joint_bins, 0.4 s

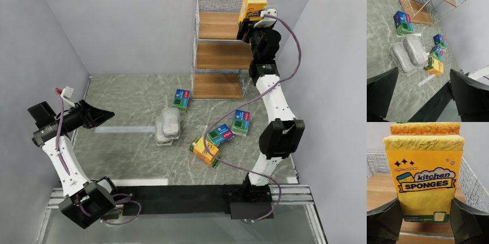R joints 2 104 104 15 -1 -2, 571 -284 474, 96 5 26, 4 -100 3, 66. L joints 35 60 61 -48 76 1, 245 282 313, 71 -68 -17, -40 -59 70, 84. Camera -173 4 951, 51 -2 -86, -2 -100 1

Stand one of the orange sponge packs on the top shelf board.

128 135 130 133 128 128 150 128 128 128 128 128 128 255
